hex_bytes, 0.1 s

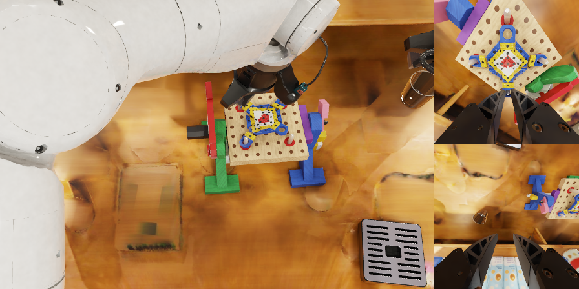R 326 507 382, -4 96 29, -100 -2 -8, 30. L 45 614 373, -15 98 10, -65 -2 -76, 19. Camera 784, 0 91 42, 100 0 0

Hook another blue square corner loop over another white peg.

800800800800800800A688078038137FC832802FFF
